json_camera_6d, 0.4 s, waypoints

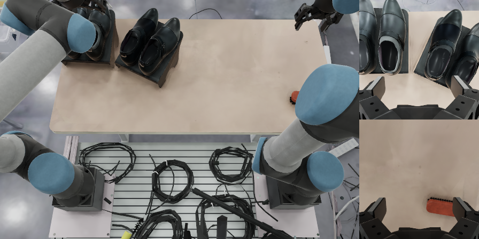R 457 -320 994, -6 41 91, 100 4 5, 85. L -289 -345 905, 11 2 99, 99 3 -11, 85. Camera 1064, 0 -41 -91
{"right": {"position": [0.457, -0.320, 0.994], "rotation": [0.013, -0.912, 0.409, 0.998, 0.037, 0.052], "gripper": 0.085}, "left": {"position": [-0.289, -0.345, 0.905], "rotation": [0.029, -0.999, 0.020, 0.994, 0.026, -0.107], "gripper": 0.085}}

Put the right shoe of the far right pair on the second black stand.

{"right": {"position": [0.457, -0.320, 0.994], "rotation": [0.012, -0.912, 0.409, 0.998, 0.036, 0.051], "gripper": 0.085}, "left": {"position": [-0.277, -0.348, 0.864], "rotation": [0.002, -1.000, -0.028, 0.997, 0.004, -0.075], "gripper": 0.085}}
